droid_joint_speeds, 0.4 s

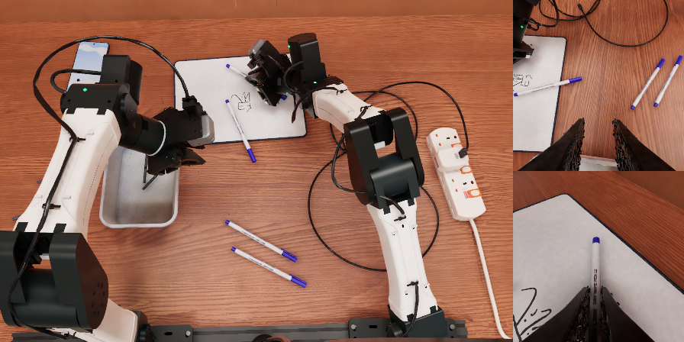R joints 18 148 106 2 -32 -23, 578 22 18, 47 70 -54, 83 -56 -1, 8. L joints -4 98 80 -67 39 80, 319 120 178, 3 -64 -77, -100 -7 2, 23. Camera 7 24 905, 35 -1 -93, -3 -100 0

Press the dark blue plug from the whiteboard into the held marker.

[0.00, -0.09, -0.04, 0.00, -0.02, -0.01, 0.70, 0.00, 0.00, 0.00, 0.00, 0.00, 0.00, 0.74]
